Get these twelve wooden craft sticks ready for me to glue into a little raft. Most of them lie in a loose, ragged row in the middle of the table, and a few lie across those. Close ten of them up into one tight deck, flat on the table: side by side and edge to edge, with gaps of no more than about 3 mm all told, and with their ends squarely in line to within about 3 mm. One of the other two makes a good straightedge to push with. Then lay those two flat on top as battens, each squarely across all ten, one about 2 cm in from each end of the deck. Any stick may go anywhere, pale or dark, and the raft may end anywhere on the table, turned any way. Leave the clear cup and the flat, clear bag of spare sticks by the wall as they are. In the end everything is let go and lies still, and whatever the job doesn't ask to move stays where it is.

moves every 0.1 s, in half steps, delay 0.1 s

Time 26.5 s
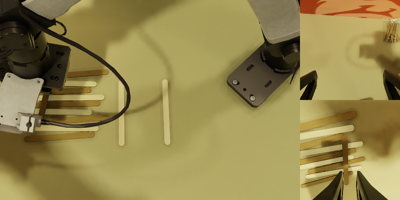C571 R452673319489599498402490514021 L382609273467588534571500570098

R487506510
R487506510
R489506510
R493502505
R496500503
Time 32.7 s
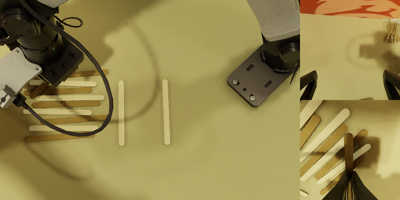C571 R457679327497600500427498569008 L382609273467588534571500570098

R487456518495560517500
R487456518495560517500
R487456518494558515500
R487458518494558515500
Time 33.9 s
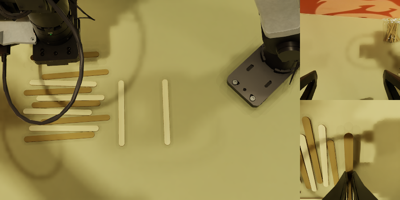C571 R460678334497600500494500600008 L382609273467588534571500570098

R490500500498506502500
R490502500
R488502498500504502500
R490504498
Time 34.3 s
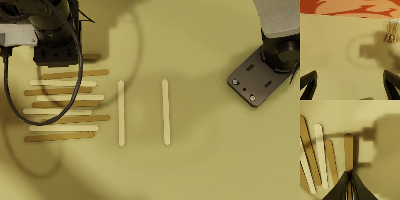C571 R461680334499600500496500600008 L382609273467588534571500570098

R489504496500502502500
R489500494500502502500
R489500494
R487496496
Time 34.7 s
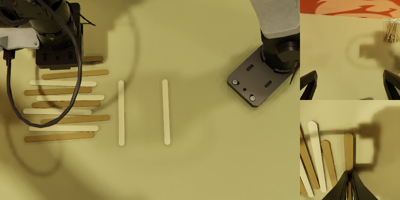C571 R462682334502600500496500600008 L382609273467588534571500570098

R485492496
R483490497499502506500
R483490497499502506500
R483490497499502506500
R483488495499502506500
R483488497499502506500
R485488496499502506500
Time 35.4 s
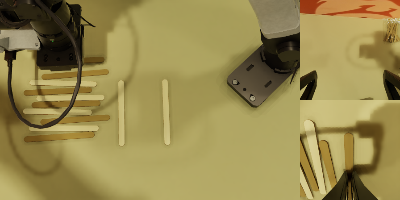C571 R462683334503600500497500600008 L382609273467588534571500570098

R485488496
R486488498
R488488498
R491492497
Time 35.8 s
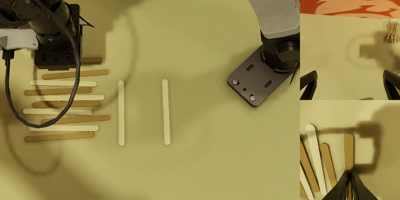C571 R461683334502600500498500600008 L382609273467588534571500570098

R498496498
R498496498
R498496498
R498496498
R498496498
R498496498
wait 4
R500496500500498502508
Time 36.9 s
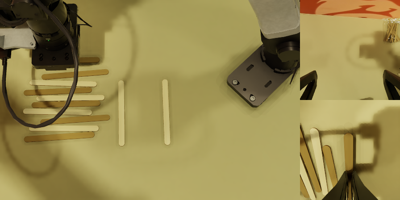C571 R460682334500600500498500600008 L382609273467588534571500570098

R498492500500500502508
R490458500500500512505
R482426501500500524500
R485432519507500521500
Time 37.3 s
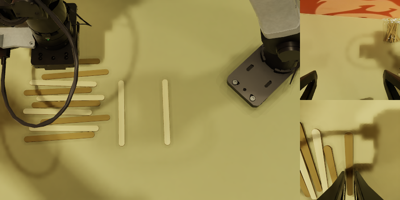C571 R459680334497600500498500600015 L382609273467588534571500570098

R494460537516500510500
R502496554524502498500
R510510565529502491500
R509510573533502491500
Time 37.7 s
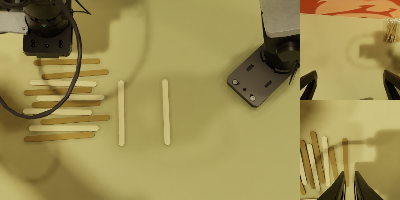C571 R457672336488599504498495600015 L382609273467588534571500570098

R510512579533502491500
R514530563526502486500
R517548546517500481500
R519556529511500478500
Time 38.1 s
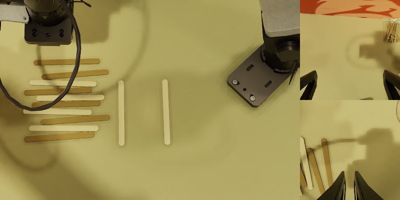C571 R457672344490598516499484599015 L382609273467588534571500570098

R518552524507500481500
R514540514506500485500
R513532506506500489500
R512530500505500491500
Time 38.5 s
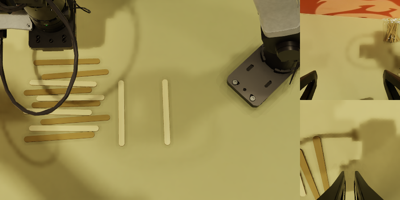C571 R458677344496598517498483598015 L382609273467588534571500570098

R512528498505502491500
R514530496505502491500
R515532494505502491500
R515534494505502491500
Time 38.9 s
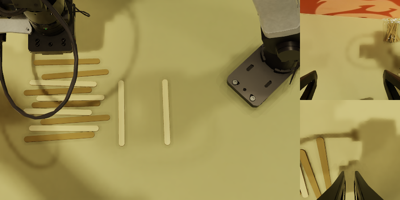C571 R458677343495598517498483598015 L382609273467588534571500570098

R519534493506502489500
R522534499506502487500
R521534505506502487500
R522530511506502489500
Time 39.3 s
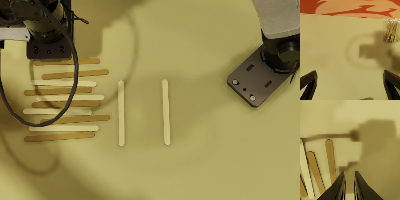C571 R457678340494598517497483598015 L382609273467588534571500570098

R522530511506502489500
R520528511506502489500
R520528511506502489500
R520526509504502489500
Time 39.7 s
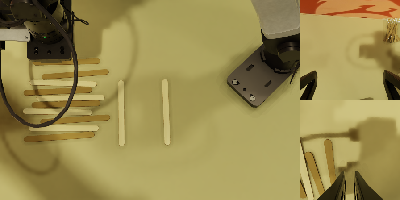C571 R458679341496598518498482598015 L382609273467588534571500570098

R517518507503502491500
R513510504
R509504503
R506502501
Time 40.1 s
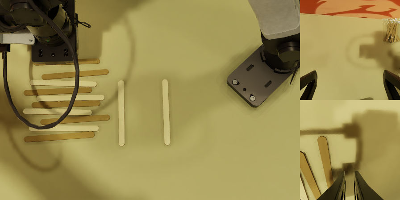C571 R459681341499598519498481598015 L382609273467588534571500570098

R504502501
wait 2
R501508496
R502514490
R503512483
R500506474
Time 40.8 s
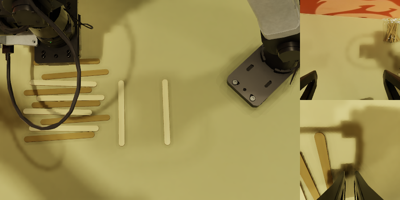C571 R461683341501598520498480598015 L382609273467588534571500570098

R497504466
R496504464
R496504464
R498504462
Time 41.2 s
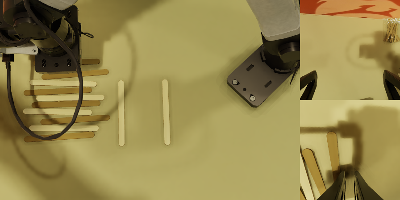C571 R461683338500598521498479598015 L382609273467588534571500570098

R498504460
R498504458
R496504458494500501500
R496504458494500501500
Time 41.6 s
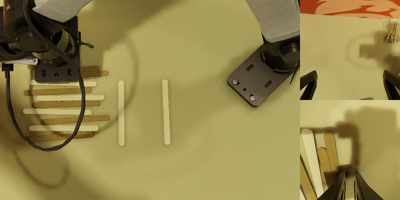C571 R461683334499597523498477597015 L382609273467588534571500570098

R495504456492500501500
R495504454492500501500
R493504455492500499500
R493504453492500499500
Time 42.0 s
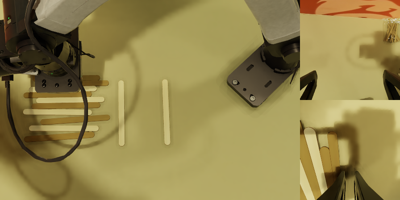C571 R461683330499597524498476597015 L382609273467588534571500570098

R492498461492500501500
R491494469490500502500
R492494475490500502500
R490494477492500501500
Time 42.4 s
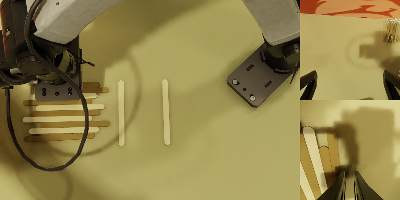C571 R461683328499597524498476597015 L382609273467588534571500570098

R489494494492500501500
R487494510492498501500
R477458508490498514500
R468422505490498526500
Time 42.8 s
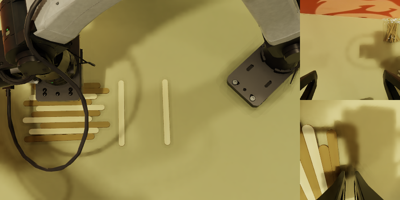C571 R462683328500597523498477597015 L382609273467588534571500570098

R495424483486498526500
R524434460479496523500
R543462451478496514500
R553482439475496508500
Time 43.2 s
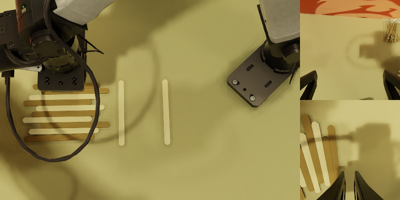C571 R464675327492598518500482598015 L382609273467588534571500570098

R553484435473496508500
R551480437473498510500
R529476451478500512500
R522478458479500509500
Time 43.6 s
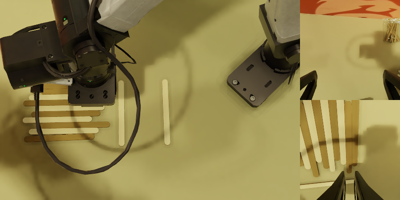C571 R474676320492599509498491600015 L382609273467588534571500570098

R520482460481500509500
R522482460483498509500
R517480463483498509500
R511480468485500508500
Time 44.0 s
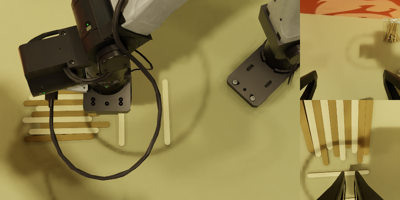C571 R479676316492600504498496600015 L382609273467588534571500570098

R508480472485500508500
R506480473485498508500
R506480473487498508500
R506480473487498510500
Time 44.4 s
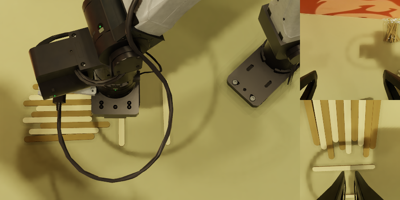C571 R482676314491600501499499600015 L382609273467588534571500570098

R504482475487498510500
R501480480489498508500
R495480481491498507500
R493482483491498507500
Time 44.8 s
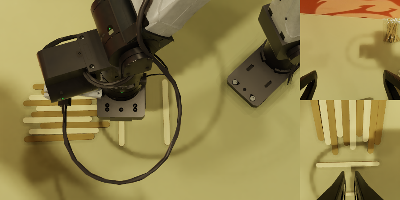C571 R484676312491600499499501600015 L382609273467588534571500570098

R494482485491498507500
R494482485491498507500
R494482485491498507500
R494484487493498507500
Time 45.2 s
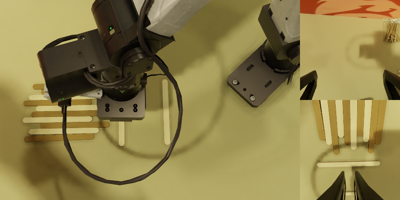C571 R483675312490599498499502600015 L382609273467588534571500570098

R497490492
R497496496
hold
hold
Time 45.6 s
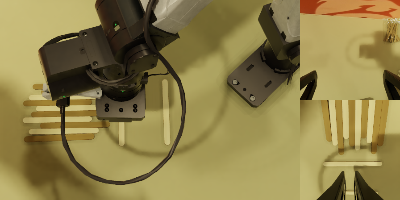C571 R483673310487599495498504600015 L382609273467588534571500570098

hold
hold
R514500502501500492540
R531500501501498482540
R541500502502498475519
